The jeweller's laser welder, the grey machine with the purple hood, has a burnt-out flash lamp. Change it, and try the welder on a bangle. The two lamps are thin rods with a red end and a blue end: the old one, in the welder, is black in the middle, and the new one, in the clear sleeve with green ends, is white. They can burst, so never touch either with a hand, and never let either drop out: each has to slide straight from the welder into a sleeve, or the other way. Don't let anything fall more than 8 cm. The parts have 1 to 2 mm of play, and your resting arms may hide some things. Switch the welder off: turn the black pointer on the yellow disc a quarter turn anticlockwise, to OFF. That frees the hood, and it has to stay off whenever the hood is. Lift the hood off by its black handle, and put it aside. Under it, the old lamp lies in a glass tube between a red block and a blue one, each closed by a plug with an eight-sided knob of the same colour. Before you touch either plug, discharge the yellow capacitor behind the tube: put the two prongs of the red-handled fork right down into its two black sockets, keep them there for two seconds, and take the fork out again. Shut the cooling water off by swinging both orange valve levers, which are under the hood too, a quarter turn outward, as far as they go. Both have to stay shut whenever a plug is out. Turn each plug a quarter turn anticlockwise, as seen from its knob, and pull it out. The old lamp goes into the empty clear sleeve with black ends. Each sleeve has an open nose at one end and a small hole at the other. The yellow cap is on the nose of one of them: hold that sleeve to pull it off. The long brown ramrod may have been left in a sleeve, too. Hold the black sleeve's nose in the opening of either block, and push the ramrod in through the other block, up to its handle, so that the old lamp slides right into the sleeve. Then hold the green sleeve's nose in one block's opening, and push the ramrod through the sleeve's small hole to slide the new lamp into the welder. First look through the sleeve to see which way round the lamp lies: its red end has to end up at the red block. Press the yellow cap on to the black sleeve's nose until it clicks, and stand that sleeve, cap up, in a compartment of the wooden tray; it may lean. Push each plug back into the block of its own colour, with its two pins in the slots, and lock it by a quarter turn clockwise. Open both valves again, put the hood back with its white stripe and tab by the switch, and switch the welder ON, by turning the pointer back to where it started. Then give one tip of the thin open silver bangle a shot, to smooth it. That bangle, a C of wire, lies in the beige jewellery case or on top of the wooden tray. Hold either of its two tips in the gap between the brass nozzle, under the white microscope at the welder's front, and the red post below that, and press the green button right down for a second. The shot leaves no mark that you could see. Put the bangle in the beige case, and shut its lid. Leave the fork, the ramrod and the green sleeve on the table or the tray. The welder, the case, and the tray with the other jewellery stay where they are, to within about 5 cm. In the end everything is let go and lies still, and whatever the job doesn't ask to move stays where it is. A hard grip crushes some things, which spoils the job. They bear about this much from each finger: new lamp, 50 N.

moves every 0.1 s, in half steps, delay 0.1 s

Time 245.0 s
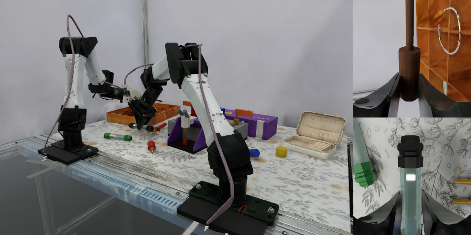C515 R458579497447579530552504585021 L449559567589523540484597480020

R494540519507508494490
R494540519507508494490
R494542517507508494490
R494542517506508496490
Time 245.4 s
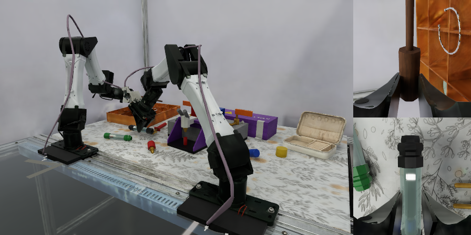C515 R458581497447579530553503585021 L449559567589523540484597480020

R494538517506508496490
R496532518506508496490
R494528517506508496490
R494526517506508496490
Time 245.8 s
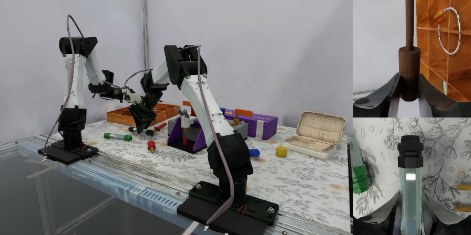C515 R458583497447579530553503585021 L449559567589523540484597480020

R496524518504508495537
R496524518504508495537
R497524516504508495535
R496524518504508495500
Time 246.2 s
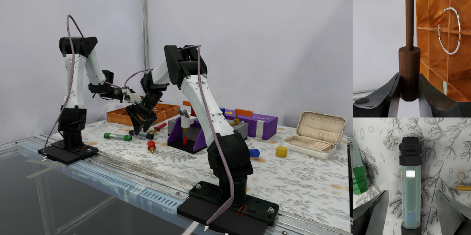C515 R458583497447579530553503585055 L449559567589523540484597480020

R497524516504508495500
R495524515504508495500
R497524516504508495500
R497524516504508495500
R497524516504508495500
R495524515504508495500
R497524516504508495500
R498524514504506495500
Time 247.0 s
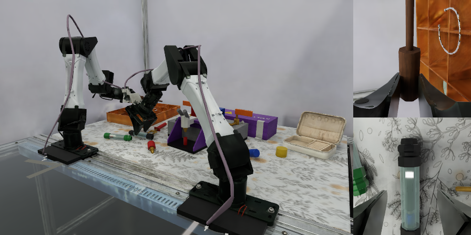C515 R458584498447579531553503585057 L449559567589523540484597480020

R497522512502506495500
R498520510502506495500
R498520510502506495500
R498518510502506495500
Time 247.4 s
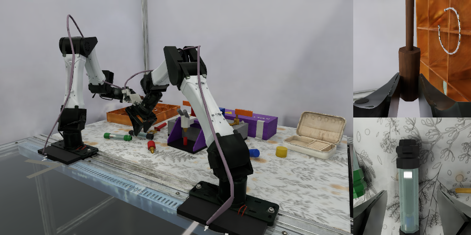C515 R458584498447579531554503584057 L449559567589523540484597480020

R498516510504506495500
R498516510504506495500
R498516510504506495500
R499516508502506495500
R500518509502504495500
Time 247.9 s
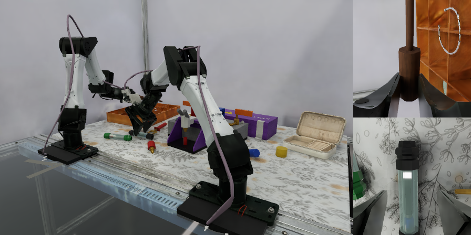C515 R457584498447579532554502584057 L449559567589523540484597480020

R501518507502504495500
R501518507502504495500
R500516509502504495500
R501516507502504495500
R501492507502504495500
R501468507502504495500
R501442507502504495500
R501422507502504495500
R503438503502504495500
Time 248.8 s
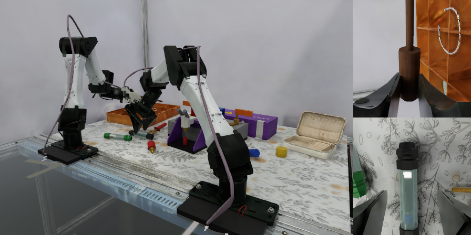C515 R457580499447579532554502584057 L449559567589523540484597480020

R505462498501504494500
R507486494499504493500
R506488496501504494500
R474480499509496504500
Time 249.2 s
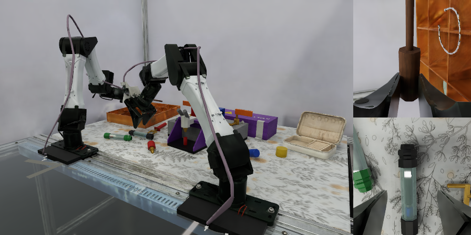C515 R457576499448579531554502584057 L449559567589523540484597480020

R442472498514488513500
R425470497519484517500
R404470489519478522500
R402472484518476523500
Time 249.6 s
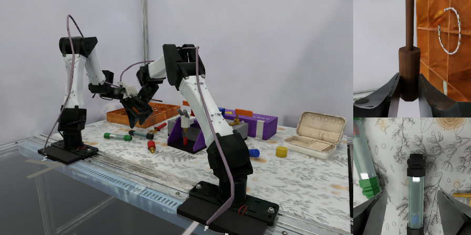C515 R452576498444577531550502586057 L449559567589523540484597480020

R409472487518476523500
R423476491517480521500
R439486490512484517500
R449492490510486511500
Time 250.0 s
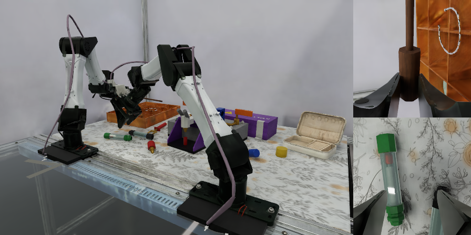C515 R440574494434570528541502591057 L449559567589523540484597480020

R457498489507488508500
R463500490506490507500
R467504491506490505500
R470508493506492505500
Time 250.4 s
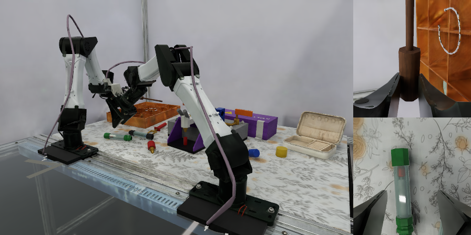C515 R435573492430567526537502593057 L449559567589523540484597480020

R472510494505492504500
R473514492505492504500
R475514493504492502500
R478516495504494502500
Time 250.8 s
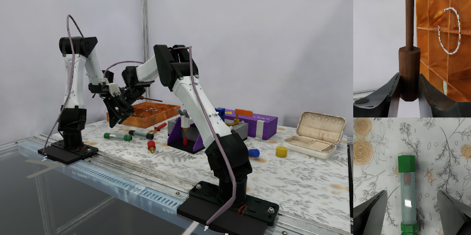C515 R432572491428565525534502594057 L449559567589523540484597480020

R484516497504494502500
R487516501
R488516501
R490518502
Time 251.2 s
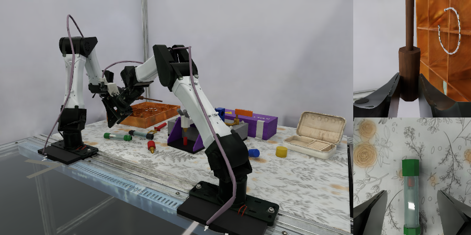C515 R431572491427564524533502594057 L449559567589523540484597480020

R490518502
R490518502
R490518502
R490518502
R490518502
R493518501
R494514499
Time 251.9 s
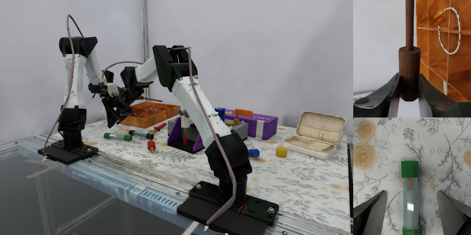C515 R431573491427564524532501595057 L449559567589523540484597480020

R496508498
hold
hold
hold
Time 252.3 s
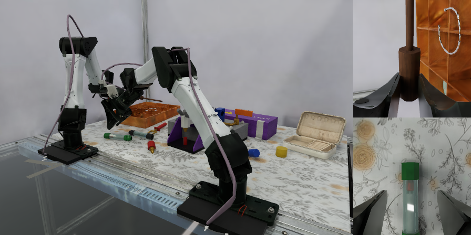C515 R430574491427564524532500595057 L449559567589523540484597480020

hold
hold
hold
hold
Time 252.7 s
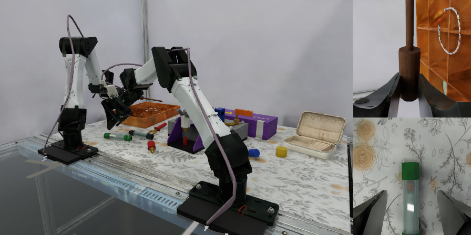C515 R430574491427564524531500595057 L449559567589523540484597480020

hold
R498522499
R496538500
R496542500
R495542502
R497534503
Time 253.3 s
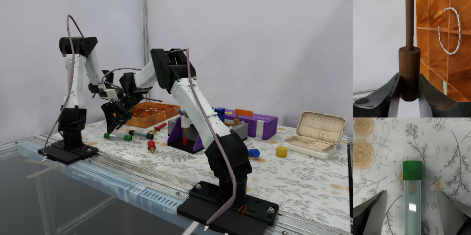C515 R430579490427564523531501595057 L449559567589523540484597480020

R498526505
R497516507
R497514507
R498516505
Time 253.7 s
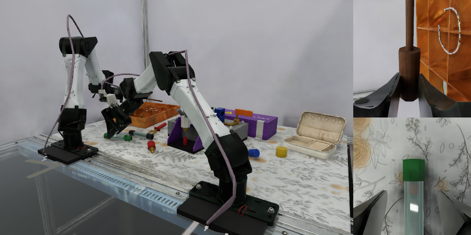C515 R430584490427564523531501595057 L449559567589523540484597480020

R498518504
R499522502
R499522502
R499516502
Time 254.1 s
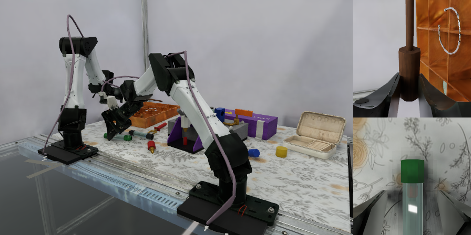C515 R429586490427564524531500595057 L449559567589523540484597480020

R501510503
R502512501
R503512499
R503512499
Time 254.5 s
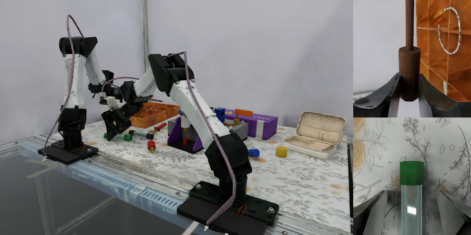C515 R429586491426563524531500595057 L449559567589523540484597480020

R503512499
R505512498
R505512498
R505512498
R505512498
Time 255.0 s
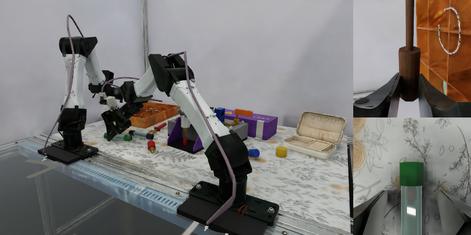C515 R429586491426563524531499595057 L449559567589523540484597480020

R505512498
R505512498
R505512498
R505512498
R505512498
R505512498
R505510498
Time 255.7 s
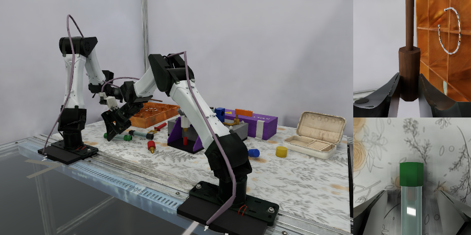C515 R429586491426563524531499595057 L449559567589523540484597480020

R505510498
R505510498
R505510498
R505510498
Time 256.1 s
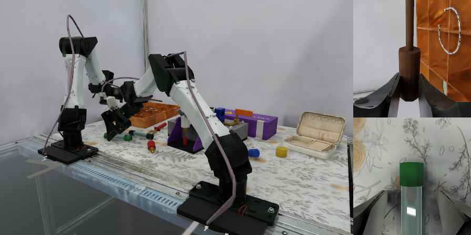C515 R429586491426563524531499595057 L449559567589523540484597480020

R505510498
R505510498
R505510498
R505510498
